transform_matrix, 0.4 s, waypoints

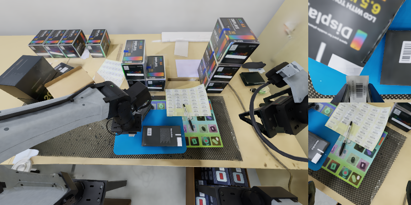R 229 -252 265, 48 30 -83, 53 -85 0, 97. L 219 124 73, -1 1 -100, 4 -100 -1, 20. Camera 61 11 560, 52 4 -85, 4 -100 -2
right matrix: 0.702 0.530 0.477 0.229 0.437 -0.848 0.299 -0.252 0.563 -0.001 -0.827 0.265; gripper: 0.097
left matrix: 0.999 0.042 -0.005 0.219 0.042 -0.999 0.005 0.124 -0.005 -0.006 -1.000 0.073; gripper: 0.020

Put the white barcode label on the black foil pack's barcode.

right matrix: 0.701 0.530 0.477 0.229 0.438 -0.848 0.299 -0.252 0.563 0.000 -0.826 0.265; gripper: 0.098
left matrix: 0.998 0.045 -0.045 0.224 0.045 -0.999 0.002 0.078 -0.045 -0.004 -0.999 0.077; gripper: 0.018
